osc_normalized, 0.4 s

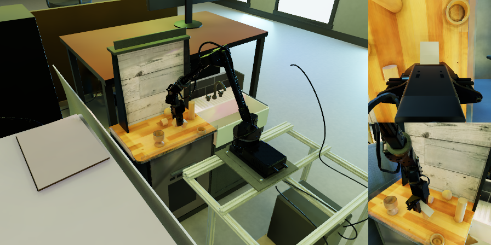R 312 92 61, 5 -16 -99, -100 6 -6, 29. Camera -579 638 766, 69 -45 -56, -54 -84 0

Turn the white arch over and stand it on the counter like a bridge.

[0.014, 0.083, -0.064, -0.441, 0.048, 0.059, 1.00]
